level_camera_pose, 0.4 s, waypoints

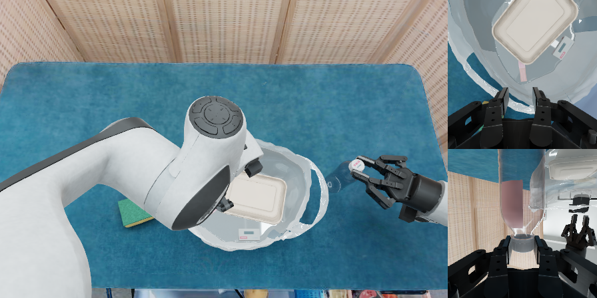R 323 667 229, -88 7 47, -47 1 -88, 29. L -26 662 170, -6 100 -4, 51 0 -86, 34. Camera 848, 0 92 38, 100 -1 0
R581667307412507547453501412029 L494666293494600496551500414034

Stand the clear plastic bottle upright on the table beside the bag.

R581668307411507546454500411000 L493666292495600497551500414034
